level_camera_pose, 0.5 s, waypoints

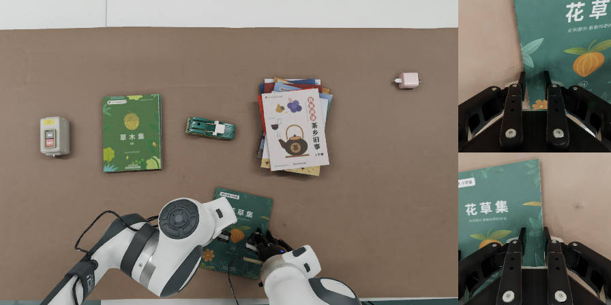R 98 843 -138, -9 94 33, 94 19 -27, 26. L -52 844 -133, 9 97 -22, 95 -15 -28, 26. Camera 861, 0 99 11, 100 0 0
R525711216491594533594519473026 L487711217509597478595485472026

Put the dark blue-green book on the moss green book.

R518696214472590534591536481026 L494698217529592473590464476026
